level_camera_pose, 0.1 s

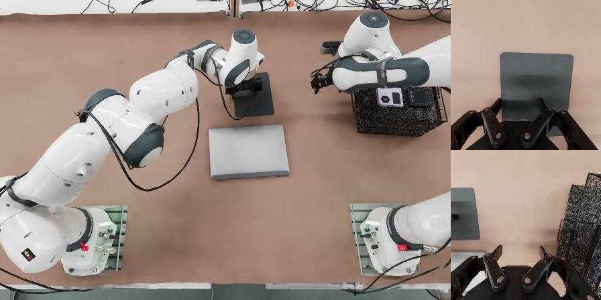R 379 900 542, 0 100 0, 100 0 4, 88. L 69 1020 595, 6 100 -1, 100 -6 8, 88. Camera 1022, -1 95 32, 100 1 0
R595725386500600500600500504088 L517755399506600499600494508088

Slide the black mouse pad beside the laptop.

L517755399506600499600494507088
